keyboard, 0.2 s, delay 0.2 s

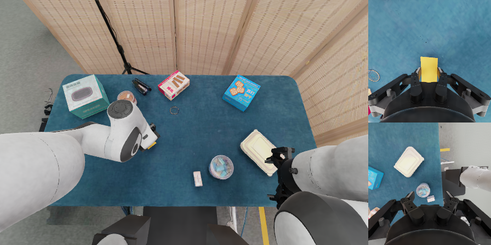R 248 456 11, -1 100 -2, -13 -2 -99, 85. L -175 711 192, 0 100 0, -71 0 -71, 45. Camera 767, 1 93 37, 100 -1 0

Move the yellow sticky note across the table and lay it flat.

L> a17 r4 s6 x1
